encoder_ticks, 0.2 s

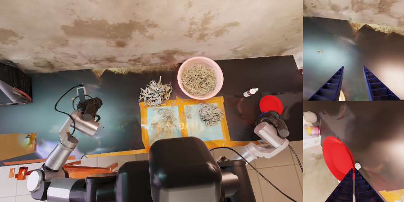R joints -3 -11 -59 -120 -17 82 4, 245 -615 149, 40 -53 -75, -43 61 -66, 6. L joints -10 63 -7 -128 35 77 41, 421 340 186, 63 9 -77, 13 -99 -1, 44. Camera 141 39 1121, 24 -3 -97, -10 -99 0
2019,1921,1381,685,1857,2981,2096,6,1938,2761,1970,590,2442,2920,2510,44

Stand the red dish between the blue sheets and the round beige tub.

2041,1939,1464,607,1846,2993,2095,0,1938,2761,1970,590,2442,2920,2510,44
